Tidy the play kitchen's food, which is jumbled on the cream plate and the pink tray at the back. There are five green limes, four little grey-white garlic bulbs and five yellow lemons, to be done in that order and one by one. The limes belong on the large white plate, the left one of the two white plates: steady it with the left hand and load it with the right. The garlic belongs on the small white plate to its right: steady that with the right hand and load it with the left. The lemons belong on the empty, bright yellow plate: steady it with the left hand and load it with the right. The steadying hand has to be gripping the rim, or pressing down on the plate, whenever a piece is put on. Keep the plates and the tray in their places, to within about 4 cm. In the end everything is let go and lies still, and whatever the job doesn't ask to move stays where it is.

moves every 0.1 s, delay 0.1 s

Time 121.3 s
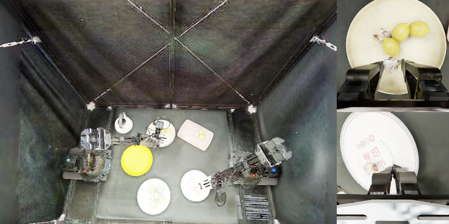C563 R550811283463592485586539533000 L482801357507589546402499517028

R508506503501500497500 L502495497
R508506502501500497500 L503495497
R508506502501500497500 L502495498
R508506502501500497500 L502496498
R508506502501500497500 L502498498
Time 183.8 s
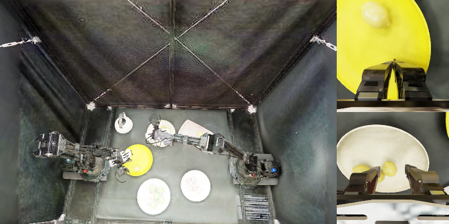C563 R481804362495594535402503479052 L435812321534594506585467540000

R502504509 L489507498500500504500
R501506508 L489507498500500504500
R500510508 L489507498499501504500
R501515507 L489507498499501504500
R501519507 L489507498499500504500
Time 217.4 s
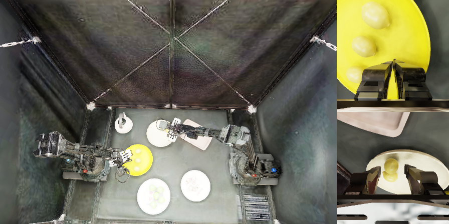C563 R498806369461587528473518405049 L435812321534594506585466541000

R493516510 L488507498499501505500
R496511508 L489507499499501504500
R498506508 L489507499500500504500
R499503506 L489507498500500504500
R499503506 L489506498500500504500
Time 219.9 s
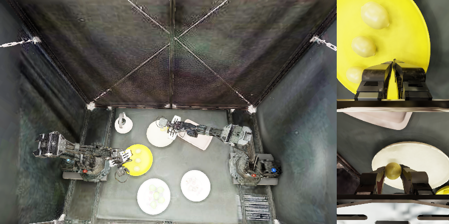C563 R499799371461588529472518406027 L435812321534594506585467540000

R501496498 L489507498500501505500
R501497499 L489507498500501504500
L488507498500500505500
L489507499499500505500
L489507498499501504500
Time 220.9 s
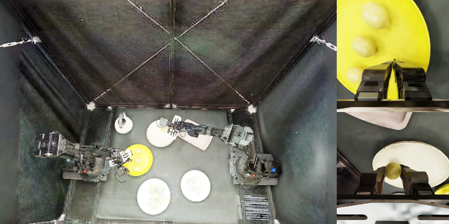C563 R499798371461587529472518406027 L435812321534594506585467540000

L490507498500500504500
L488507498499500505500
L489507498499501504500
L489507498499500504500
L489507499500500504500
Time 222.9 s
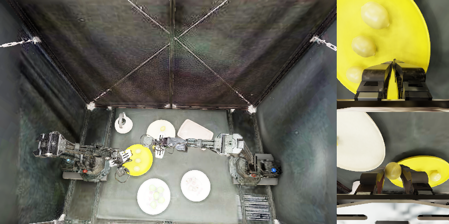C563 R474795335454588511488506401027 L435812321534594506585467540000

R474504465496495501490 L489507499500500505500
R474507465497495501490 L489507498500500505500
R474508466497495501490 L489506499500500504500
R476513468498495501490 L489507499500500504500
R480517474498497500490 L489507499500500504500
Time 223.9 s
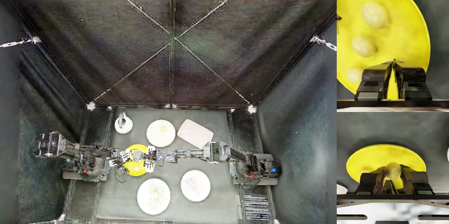C563 R460804316453588501496499400027 L435812321534594506585467540000

R494509496 L488507498500500505500
R495509495 L489507498500500504500
R495509495 L488507499500500505500
R495510495 L490506499499501504500
R494510495 L489507498499501504500
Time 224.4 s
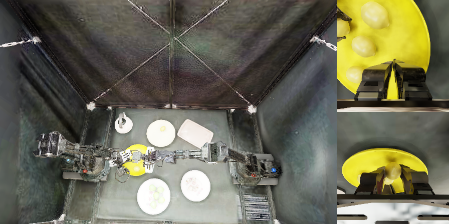C563 R459807316453588501496499400027 L435812321534594506585466540000

R495507495 L489507498499500504500
R496505495500499501516 L489507499500499505500
R496503495500499501516 L489507499500500505500
R497503496500499501513 L489507498500500504500
R497503496 L489507499500500504500
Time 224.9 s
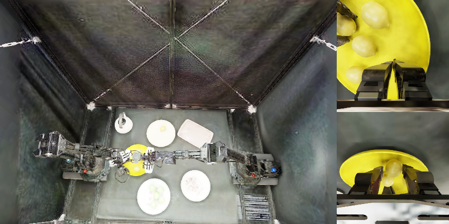C563 R458808316452588501496499400041 L435812321534594506585467540000

R498504496 L489507499500500504500
R498502496 L489507498499501504500
R499501497 L489507498499501505500
L489507499499500505500
L489507499500500504500
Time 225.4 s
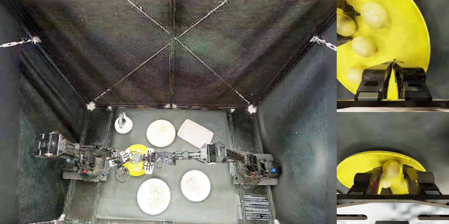C563 R458809315452588501497499400041 L435812321534594506585467540000

L488507498500500505500
L489507499500500505500
L489507498500500504500
L489506498500500504500
L489507498499500505500
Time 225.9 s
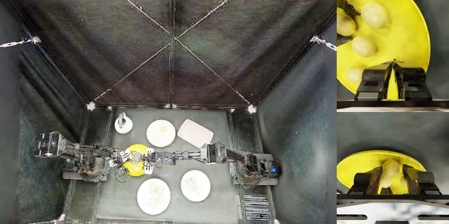C563 R458809315451587501497499400041 L435812321534594506585466540000

L489507498499501504500
L489507499500501504500
L489507498500500505500
L489507498500500505500
L489507499499500504500
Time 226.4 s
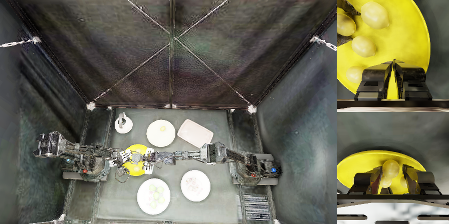C563 R458809315451587501497499400041 L435812321534594506585466540000

L488507498499501505500
L489507498500500505500
L489507499500500504500
L488507498500501505500
L489507499500501504500
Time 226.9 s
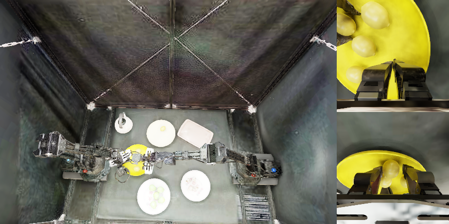C563 R458809315451587501497499400041 L435812321534594506585467540000

L489507499500501504500
R502490501 L489507499499500505500
R504480501 L489507499500500504500
R509472509500499500500 L489506499500500504500
R513465516500497501500 L489507498500500505500
R517470526500494502500 L489507499499500504500
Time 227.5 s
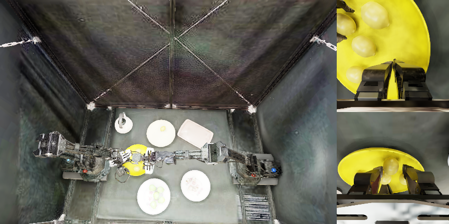C563 R460804315452588499501500400041 L435812321534594506585466540000

R519478535499493502500 L489507499499501504500
R520486538498493502500 L488507498499500505500
R520488538498492502500 L489507498500500504500
R520491536498491502500 L489507499500500504500
R520492535498490502500 L489507499500500505500
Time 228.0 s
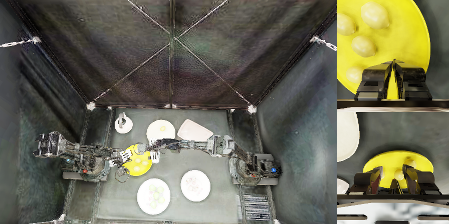C563 R467800330451587491517500401041 L435812321534594506585467540000

R520493534498489502500 L489507498500500505500
R521494534497489501500 L489506499500500504500
R521494533497488501509 L488507498499500505500
R520493535497488502509 L489507499499500504500
R519493534498488502505 L489507499500501504500
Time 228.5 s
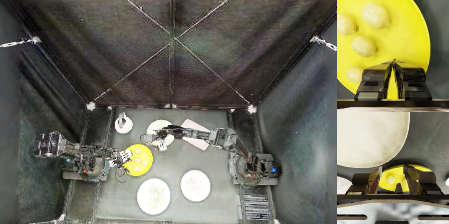C563 R476799345453586479538499408049 L435812321534594506585467540000

R518495534498488502500 L489507499500500504500
R518499533497488501500 L489507498500500505500
R518501533497488501500 L489507498500500505500
R519501535497489500500 L489507499500500504500
R519500534497489501500 L489507499499501504500
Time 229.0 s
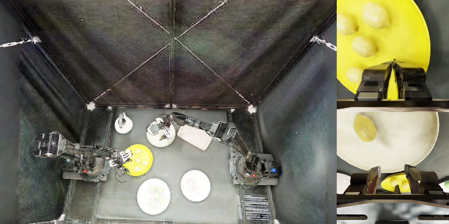C563 R483798360456585469557499418049 L435812321534594506585466540000

R518500531497490501500 L489507499499501504500
R516500527498492501500 L489507498499500504500
R514500523498494500500 L489507499500500505500
R509500513498497500500 L489507499500500505500
R508500510498498500500 L489507499500500504500
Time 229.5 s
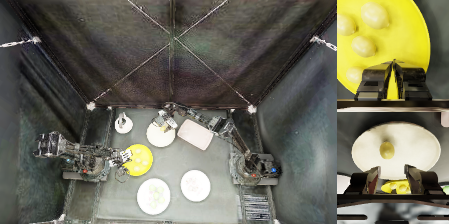C563 R488798371460584463566499425049 L435812321534594506585467540000

R507500510498498500500 L489507498500500504500
R507500511498498500500 L489507498500500505500
R507500511499498500500 L489507498499500505500
R507499511 L489507499499500504500
R507500509498499500500 L489507499499500504500
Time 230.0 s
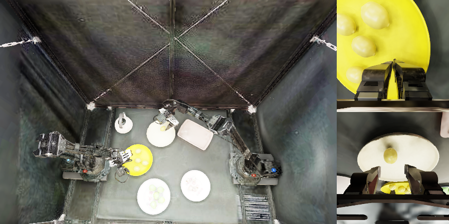C563 R490798374461584461570499428049 L435812321534594506585467540000

R508501509498499500500 L489507499500500505500
R507500509 L489507498500500505500
R505500505 L489507499500500504500
R503500502 L489507499500500504500
R502500501 L489507498500500504500
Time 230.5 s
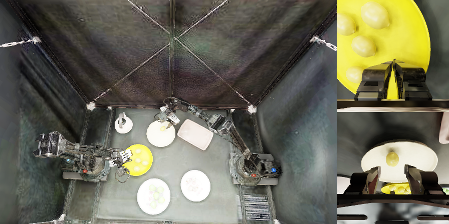C563 R491799377462583460570499429049 L435812321534594506585467540000

R503500501 L489507499499500505500
R503500501 L489507498499501505500
R502500502 L489507498499500504500
L488507499500500505500
L489507499500500505500
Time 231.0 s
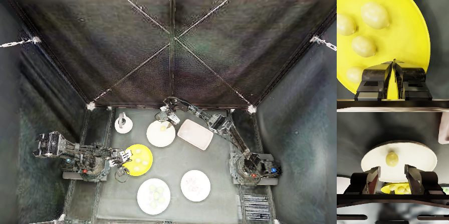C563 R492799377462583459570498429049 L435812321534594506585467540000

L489507498500500504500
L489507499500500504500
L489507499500500504500
L489507498499501504500
L489507498499501504500
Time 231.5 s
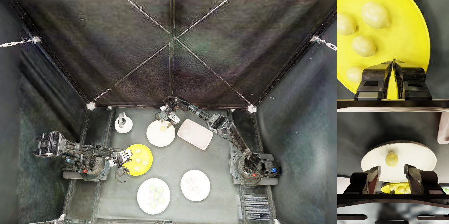C563 R492799377462583459570498429049 L435812321534594506585466540000

L489507499499500504500
L489507499500499505500
L489507499500500505500
L489507499500500504500
L489506498500501504500
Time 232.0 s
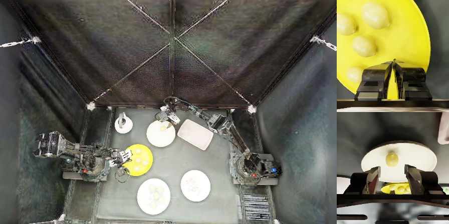C563 R492799377462583459570498429049 L435812321534594506585467540000

L489507499500501505500
R498509499500499500500 L489507499500500504500
R495520499 L488507498500500505500
R492525495 L489507499499500505500
R489524491 L489507498499501504500
R488520488 L489507498499500504500
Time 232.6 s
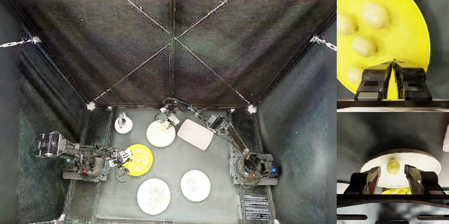C563 R491806378462583459570497429049 L435812321534594506585467540000

R488517485 L489507498500500504500
R491510489 L489507499500500505500
R495505492 L489507498500501505500
R498502495 L489506498500501504500
R498502496 L489507499500500504500
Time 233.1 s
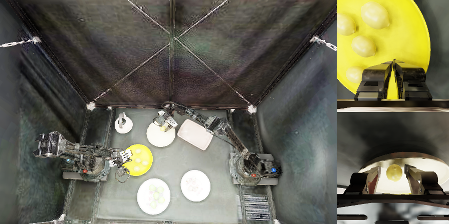C563 R488810375462583459570498429049 L435812321534594506585467540000

R498502495 L489507499500500504500
R499502495 L489507499499500504500
R498502495 L489507498499500504500
R500501496 L489507499500500505500
R501502498500499499460 L489507499500500505500
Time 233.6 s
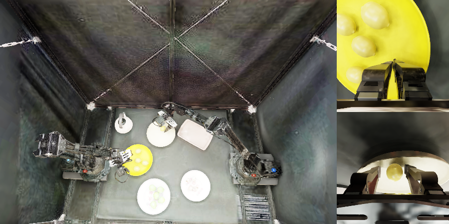C563 R487810374461583459571498429049 L435812321534594506585467540000

R501501499500499499460 L488507498500501505500
R501500500500500500464 L489507498499500504500
R500500500501500500473 L489507499500500504500
R500500500501500500473 L489507499500500504500
R501499500500500500474 L489507499500501505500
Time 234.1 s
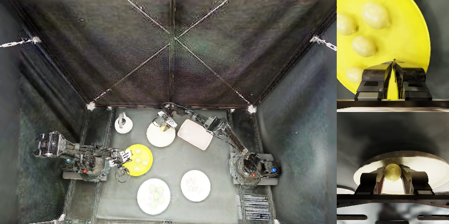C563 R487810374462583459571498429027 L435812321534594506585466540000

R503490499 L489507498499501505500
R504480498 L489507499500500504500
R506467497 L489507499499500504500
R506455497 L489507498500500504500
R504464499 L489507498500500505500
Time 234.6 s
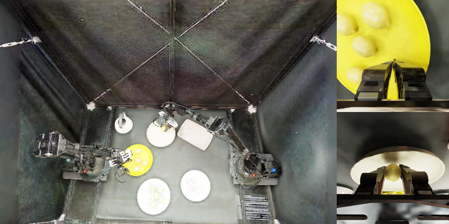C563 R490804372463583458571497430027 L435812321534594506585467540000

R502478501 L489507498500500505500
R501489502 L489507498499501504500
R500490503 L489507499499501504500
R499490502 L489507498499500505500
R500489504 L489507498500500505500
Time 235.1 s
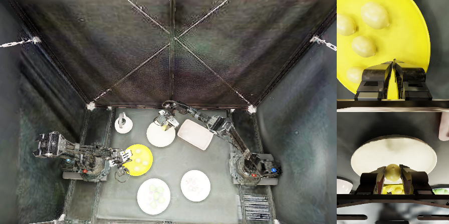C563 R490801372463583458572497430027 L435812321534594506585467540000

R499491502 L489507499500500505500
R500495502 L489507499500500504500
R500498501 L489507498500500505500
R500498501 L489507498500500505500
L489507498500501504500
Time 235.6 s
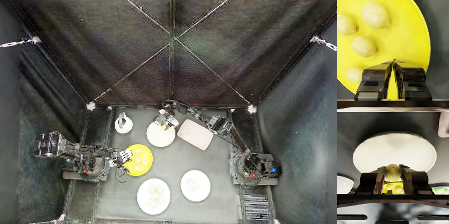C563 R490799372462583459571498430027 L435812321534594506585466540000

L489506499499501504500
L489507499499501505500
L489507498499500505500
L489507499500499504500
L489507499500500504500
